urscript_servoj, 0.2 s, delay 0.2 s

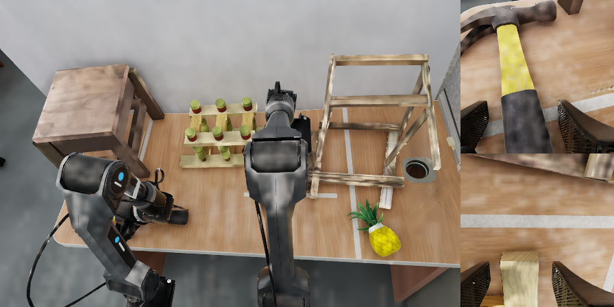R joints 0 117 -76 9 57 85, 368 -110 25, -4 13 -99, -100 -3 4, 57. L joints -11 101 -17 -95 -51 11, 185 293 13, 14 75 -64, 98 -21 -3, 65. Camera -118 -200 862, 50 21 -84, 11 -98 -18
servoj([0.0061, 2.0397, -1.3333, 0.1648, 1.0033, 1.4882]) # right
rq_move(110) # right
servoj([-0.1930, 1.7624, -0.2935, -1.6522, -0.8841, 0.1869]) # left
rq_move(89) # left

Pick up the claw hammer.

servoj([0.0051, 2.0469, -1.3181, 0.1689, 0.9735, 1.4809]) # right
rq_move(112) # right
servoj([-0.1868, 1.8129, -0.3052, -1.6520, -0.8946, 0.1031]) # left
rq_move(196) # left
